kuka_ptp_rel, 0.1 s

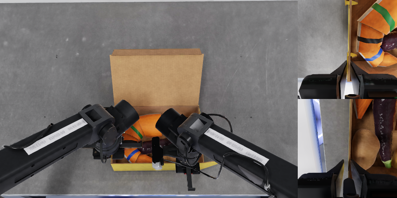R joints 47 93 66 -65 -2 -46, 182 -104 68, -5 -1 -100, 100 3 -5, 12. L joints -44 94 68 -63 -1 -46, 206 100 69, 0 0 -100, 3 -100 0, 5. Camera -15 -15 848, 46 2 -89, 2 -100 -1

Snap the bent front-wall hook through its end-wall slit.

R: PTP_REL {A1 -0.26, A2 -0.58, A3 2.90, A4 -3.43, A5 -0.20, A6 0.66}
R: GRIP(13.0)
L: PTP_REL {A1 0.02, A2 0.00, A3 -0.01, A4 0.04, A5 0.00, A6 0.06}
L: GRIP(0.0)
